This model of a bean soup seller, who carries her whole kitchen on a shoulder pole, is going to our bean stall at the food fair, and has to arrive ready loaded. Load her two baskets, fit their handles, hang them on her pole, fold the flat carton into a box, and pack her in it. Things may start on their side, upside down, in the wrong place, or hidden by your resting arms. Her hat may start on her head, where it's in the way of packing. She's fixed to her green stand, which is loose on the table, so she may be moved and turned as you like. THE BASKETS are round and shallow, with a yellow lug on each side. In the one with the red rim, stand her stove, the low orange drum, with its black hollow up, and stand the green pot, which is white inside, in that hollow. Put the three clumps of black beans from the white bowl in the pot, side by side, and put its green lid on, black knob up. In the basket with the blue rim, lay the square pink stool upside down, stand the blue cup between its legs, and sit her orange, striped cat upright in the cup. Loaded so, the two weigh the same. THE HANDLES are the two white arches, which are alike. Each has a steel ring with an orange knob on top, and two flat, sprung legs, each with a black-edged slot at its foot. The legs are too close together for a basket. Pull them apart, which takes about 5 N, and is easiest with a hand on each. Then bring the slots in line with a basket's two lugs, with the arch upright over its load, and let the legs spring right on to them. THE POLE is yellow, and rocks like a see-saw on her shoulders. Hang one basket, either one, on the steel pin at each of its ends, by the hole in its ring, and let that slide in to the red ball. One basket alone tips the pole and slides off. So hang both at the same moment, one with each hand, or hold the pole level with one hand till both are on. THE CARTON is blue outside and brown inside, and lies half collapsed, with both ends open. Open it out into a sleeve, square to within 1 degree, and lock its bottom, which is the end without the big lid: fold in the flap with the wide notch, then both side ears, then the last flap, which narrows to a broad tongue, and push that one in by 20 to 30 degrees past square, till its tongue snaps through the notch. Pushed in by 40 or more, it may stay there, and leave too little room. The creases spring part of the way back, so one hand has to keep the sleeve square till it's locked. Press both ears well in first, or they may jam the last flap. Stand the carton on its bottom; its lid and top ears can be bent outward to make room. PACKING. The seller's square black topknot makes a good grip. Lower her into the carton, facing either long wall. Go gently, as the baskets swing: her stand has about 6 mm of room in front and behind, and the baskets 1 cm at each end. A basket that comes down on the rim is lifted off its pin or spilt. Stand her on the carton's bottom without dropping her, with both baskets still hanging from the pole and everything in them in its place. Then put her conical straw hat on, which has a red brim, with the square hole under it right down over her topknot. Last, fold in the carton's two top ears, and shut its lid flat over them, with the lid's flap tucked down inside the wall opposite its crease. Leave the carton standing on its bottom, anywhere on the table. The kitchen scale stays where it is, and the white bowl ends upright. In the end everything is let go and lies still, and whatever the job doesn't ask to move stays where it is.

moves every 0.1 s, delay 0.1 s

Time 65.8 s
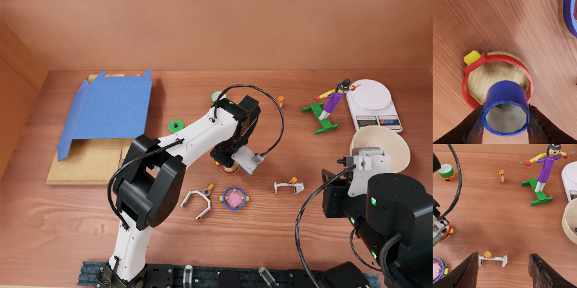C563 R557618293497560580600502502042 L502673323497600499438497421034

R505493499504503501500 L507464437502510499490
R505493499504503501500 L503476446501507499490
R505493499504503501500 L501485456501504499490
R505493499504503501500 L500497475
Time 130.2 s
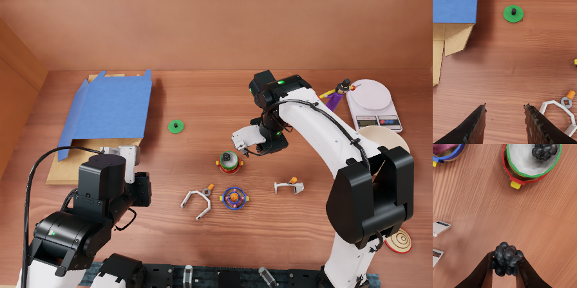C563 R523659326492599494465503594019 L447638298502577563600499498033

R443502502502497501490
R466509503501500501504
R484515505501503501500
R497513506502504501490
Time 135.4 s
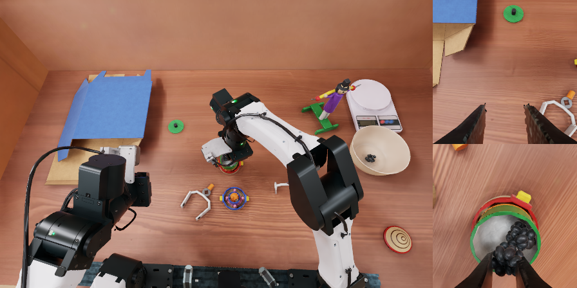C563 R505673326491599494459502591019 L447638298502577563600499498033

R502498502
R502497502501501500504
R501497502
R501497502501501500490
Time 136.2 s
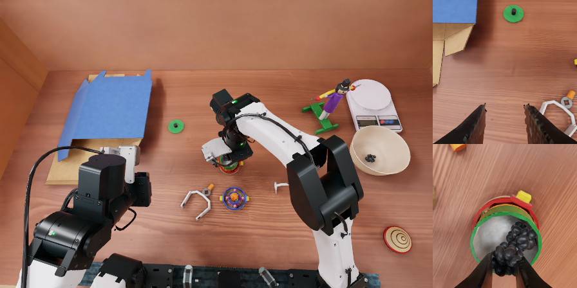C563 R505673326492599494461502592019 L447638298502577563600499498033

R501497502
R501497502501500500504
R502497503
R502497503501500500514
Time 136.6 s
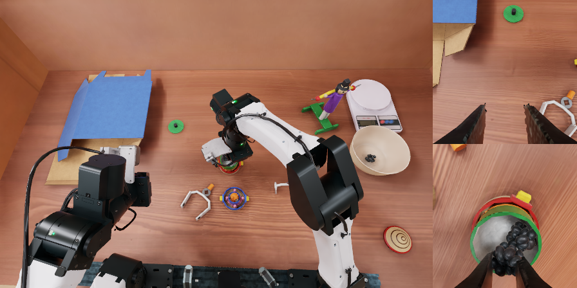C563 R505673326492599494461502592019 L447638298502577563600499498033

R501497502501500500508
R501497502
R501497502
R501497502
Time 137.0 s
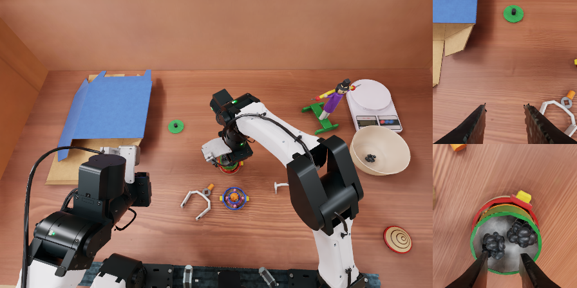C563 R505673326492599494461502592027 L447638298502577563600499498033

R502497503
R501497503
R499490505503500501500
R497484508504500502500
R497478508504500502500
R497472508504500502500
R497460508505500502500
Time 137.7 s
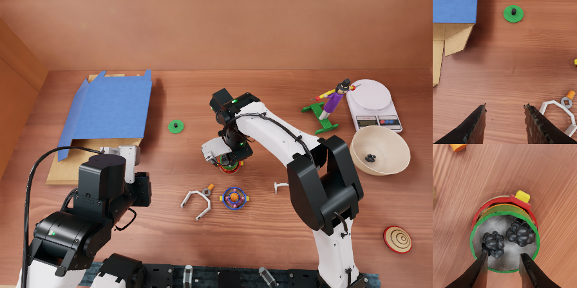C563 R504672326492599494461502592027 L447638298502577563600499498033

R497451508505500502500
R524457511506513504500
R550468513508526506500
R574478509506535505500
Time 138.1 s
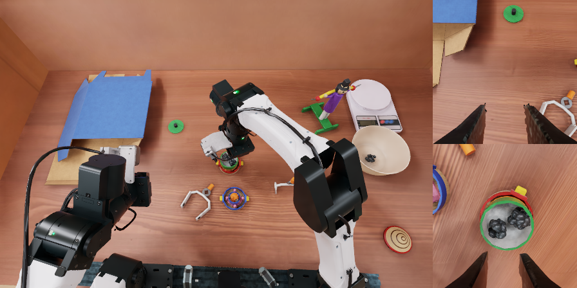C563 R507664326491599495465501594027 L447638298502577563600499498033

R581484507504540505500
R577488503503539505500
R574490501502539505500
R574489502503539506500
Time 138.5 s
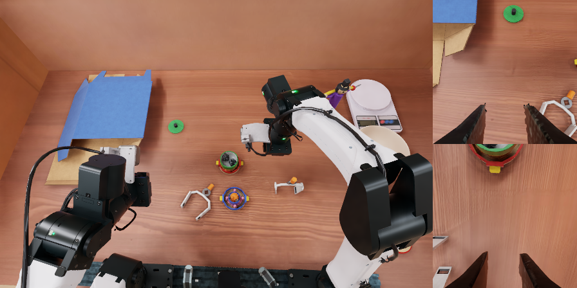C563 R531662328488599503501497600027 L447638298502577563600499498033

R573489503504539506500
R572489502504539506500
R570490502503539506500
R567490502503539506509
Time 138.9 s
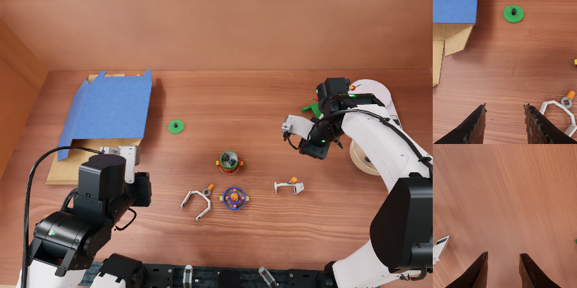C563 R561661327487599511548496588027 L447638298502577563600499498033

R565491502504538505509
R564490502504538505511
R564490501504539505507
R565489503505539505510
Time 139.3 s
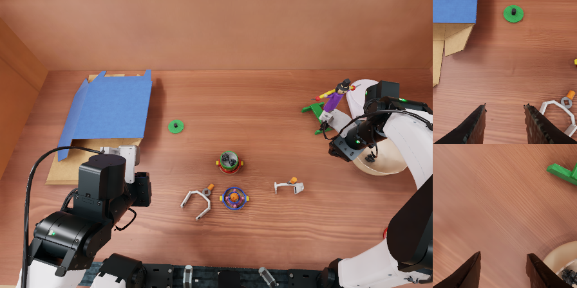C563 R584661326489598517580498561040 L447638298502577563600499498033

R566489506505539505507
R572490510505537504505
R578493510504534504500
R566502508503526503500
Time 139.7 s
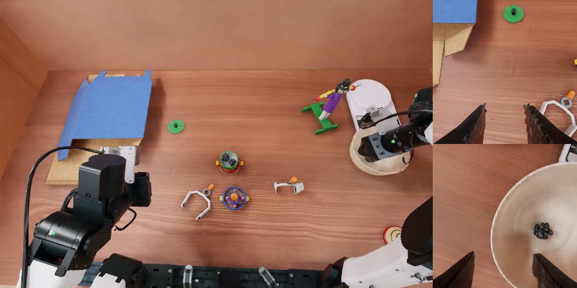C563 R607659325495597524597500523049 L447638298502577563600499498033

R551509506502519503500
R527511505502511502500
R515508507503505501500
R508508506503503500500
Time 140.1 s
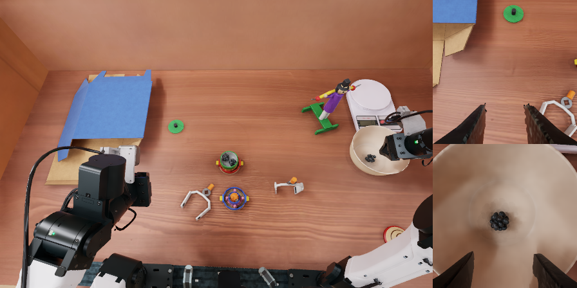C563 R622663325497597524600502504050 L447638298502577563600499498033

R505514504
R503517499
R501518496498501503500
R501511497
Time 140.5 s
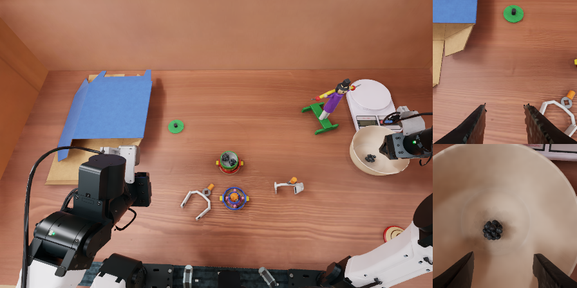C563 R623666327499596527600500503050 L447638298502577563600499498033

R502507499
R502505499
R502505499
R502505499
R502505499
R502505499
R502505499
R502504498
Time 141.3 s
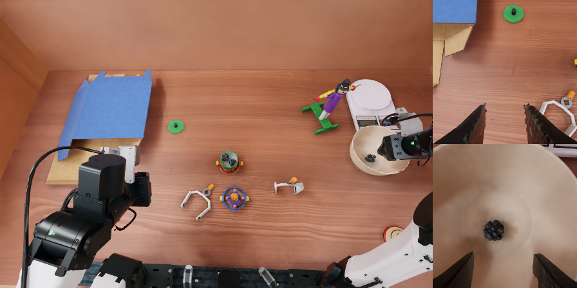C563 R623667326498596527600501503050 L447638298502577563600499498033

R502502499
hold
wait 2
R494511504500500500491
R487522508500499500491
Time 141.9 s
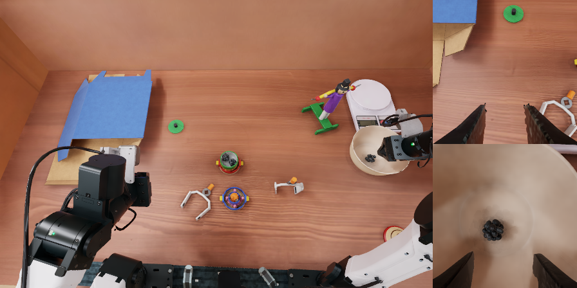C563 R624668326498596527600502502048 L447638298502577563600499498033

R484530506499499501492
R483532504
R488524503
R492518502
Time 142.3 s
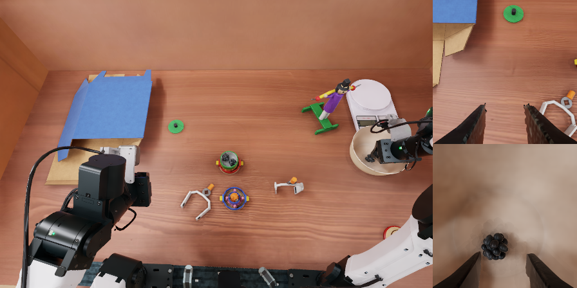C563 R622677328498596528600502502038 L447638298502577563600499498033

R494513502
R493511502
R493509502
R493507502
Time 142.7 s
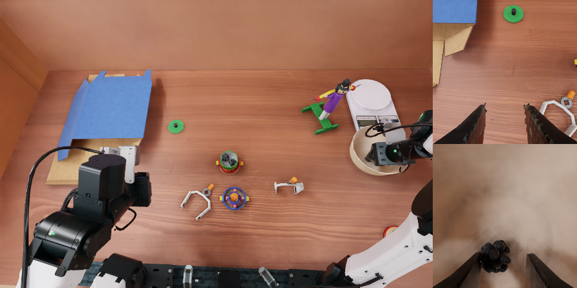C563 R622681328498596528600502501038 L447638298502577563600499498033

R493504502
R493503502
R494501503
R494501503
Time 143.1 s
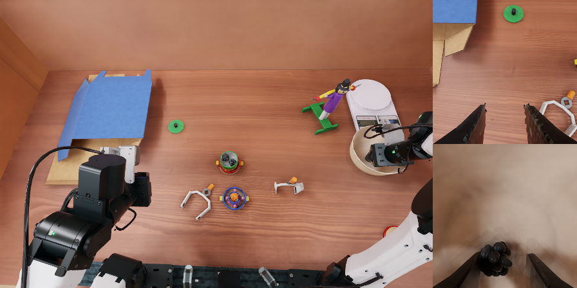C563 R621683328497596527600502501038 L447638298502577563600499498033

R494501503
R494501503
R494501503
R495500502
R497500501
hold
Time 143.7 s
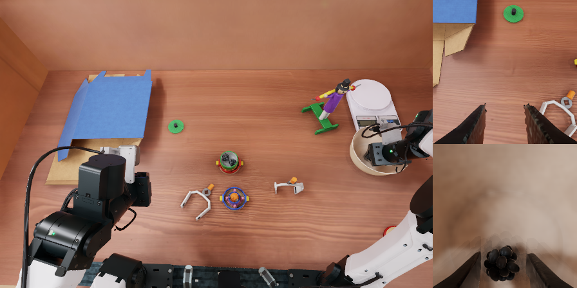C563 R620683329497596527600503502038 L447638298502577563600499498033

hold
hold
R500500500500500499474
R500500500500500499474
R501500499500500499487
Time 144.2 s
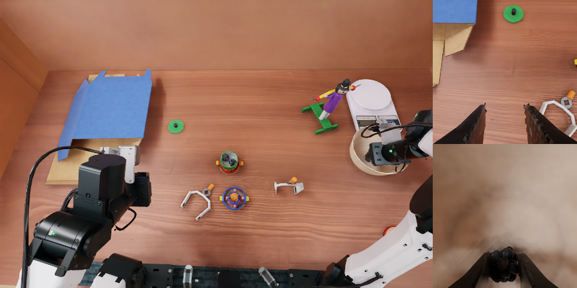C563 R620683329497596527600503503022 L447638298502577563600499498033

R501499499500500500493
R501499499499501500493
R501499499500500499493
R503492503501500498490
R506486506503500497490
R506479506503500497490
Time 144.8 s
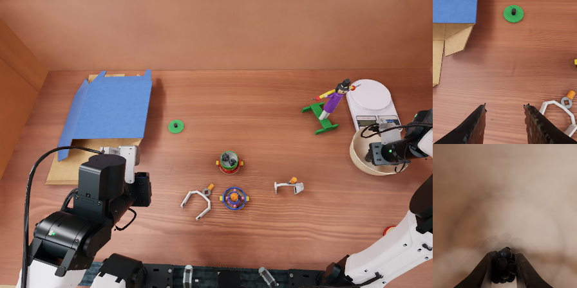C563 R620683329497596527600502502020 L447638298502577563600499498033

R505472506503500497490
R506455507503500497490
R507438509505500496490
R510424513508500494490
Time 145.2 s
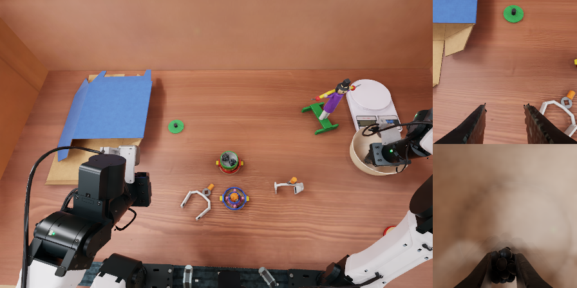C563 R618681327494597523600506502020 L447638298502577563600499498033

R511417514509500493490
R482436510507504494490
R453458505505507495490
R429474497501511498490
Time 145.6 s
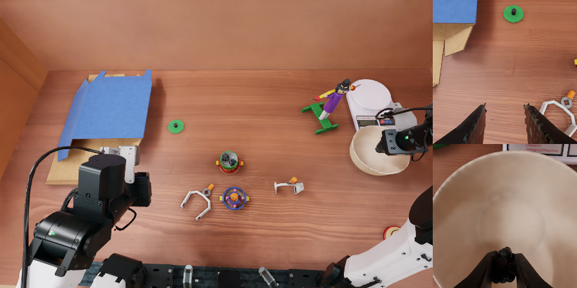C563 R618665329496597526600504502020 L447638298502577563600499498033

R426483492499514499490
R432486491499518498490
R434486491499520498490
R434485492500521498490
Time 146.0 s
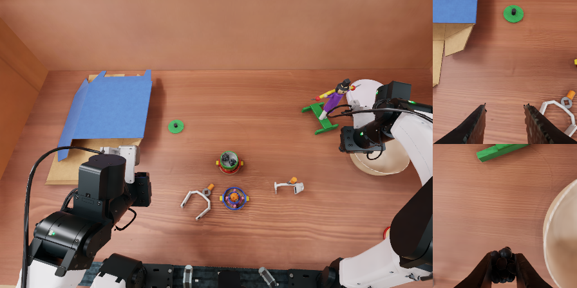C563 R590662329496597522600505498020 L447638298502577563600499498033

R434485491500521498490
R434486489499522498490
R434486490499522498490
R434485493500523499490
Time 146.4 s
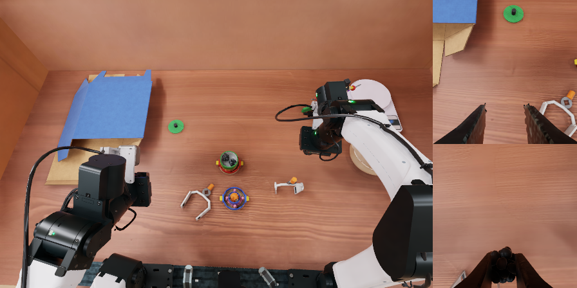C563 R560662325498599515599504484020 L447638298502577563600499498033

R433484500502524499490
R432487503501524499490
R431491501500524499490
R430491502501522500490
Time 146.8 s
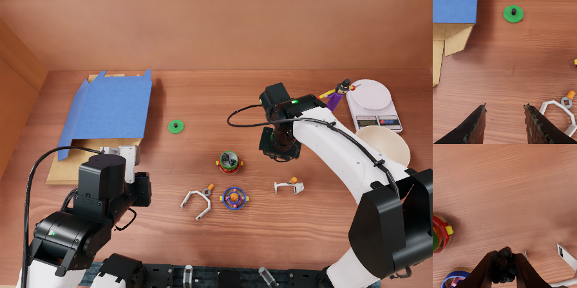C563 R534660323501599510595503469020 L447638298502577563600499498033

R428490502502521500490
R434492503502519500490
R440497503503516500490
R465499505503513500490
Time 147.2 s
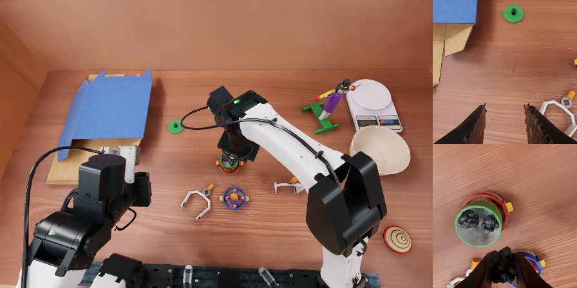C563 R511660321502600507590501457020 L447638298502577563600499498033

R486500506504509500490
R499502508504506500490
R502506508503504499490
R504508506502503498490
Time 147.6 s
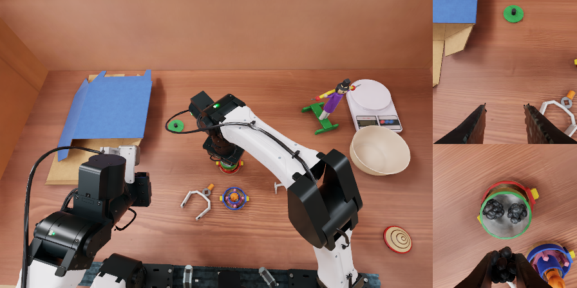C563 R501663321502600507586502449020 L447638298502577563600499498033

R506510504501502497490
R506507504501501498490
R506503504502501498490
R506500504
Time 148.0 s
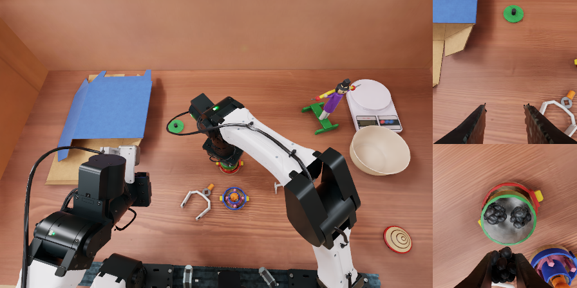C563 R501666322502600507585502448020 L447638298502577563600499498033

R506499504
R505498505
R505498505
R505498505
R505498505
R505498505
R505498505
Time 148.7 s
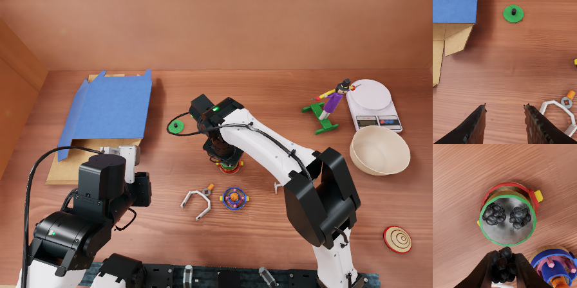C563 R501666321502600507585502448020 L447638298502577563600499498033

R504498504
R503498503
R502498502
hold
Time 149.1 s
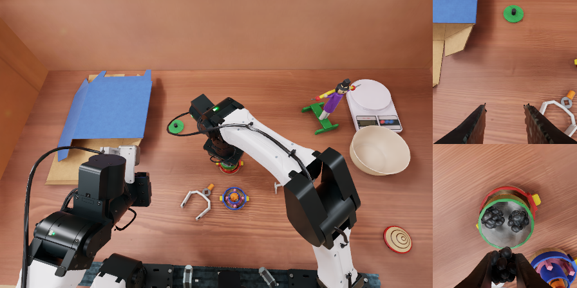C563 R502666322504600508585501448020 L447638298502577563600499498033

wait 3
R501501501
R503504503
R504511503
R505517502
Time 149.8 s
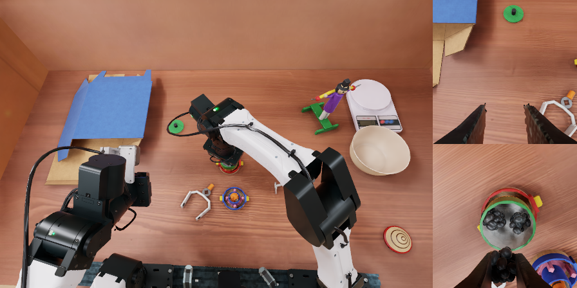C563 R502667323503600509585502448020 L447638298502577563600499498033

R506517501
R505516500
R504513500
R504512500
